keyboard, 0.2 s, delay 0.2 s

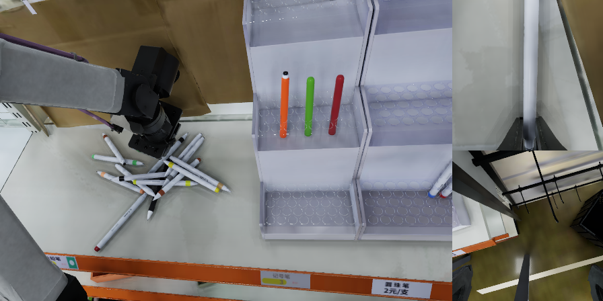R 415 248 66, 16 89 42, 92 2 -39, 90. L -227 537 421, -16 91 38, 44 -27 85, 9. Camera 550, -14 81 57, 98 18 0

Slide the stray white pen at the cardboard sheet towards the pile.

L> a2 s5 q1 x6
